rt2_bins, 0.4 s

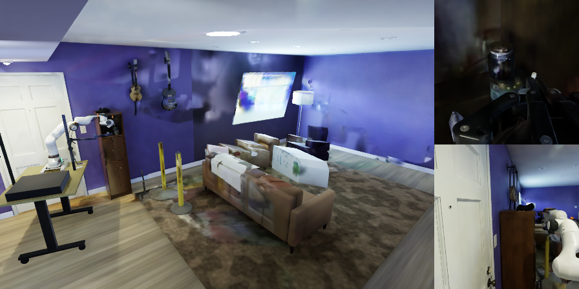R 780 424 228, 16 96 -22, 99 -16 0, 4. Camera 1018 -3515 1035, 35 89 -31, 93 -36 0

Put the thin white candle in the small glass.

0 136 122 128 125 129 119 255
